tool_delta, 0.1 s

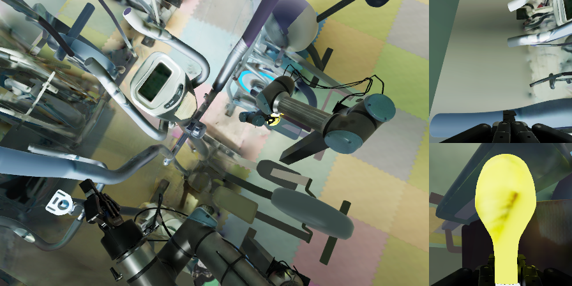R 473 1695 610, 89 42 19, -20 -2 98, 30. L -284 530 25, -60 -9 80, -6 100 7, 1. Camera 2052, 0 97 23, 100 0 0

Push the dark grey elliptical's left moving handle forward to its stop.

R497499497500500500471 L500500500500500500499
